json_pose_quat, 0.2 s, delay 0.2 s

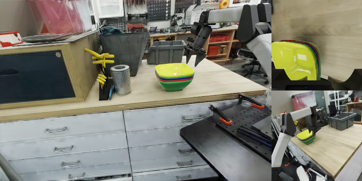R 455 2 138, 18 35 -92, -35 -85 -39, 53. Camera -105 582 387, 82 -32 -47, -40 -91 -8
{"arm": {"position": [0.455, 0.002, 0.138], "rotation": [0.194, -0.961, 0.191, -0.057], "gripper": 0.053}}

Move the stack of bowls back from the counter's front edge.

{"arm": {"position": [0.454, 0.028, 0.075], "rotation": [0.210, -0.964, 0.156, -0.034], "gripper": 0.054}}
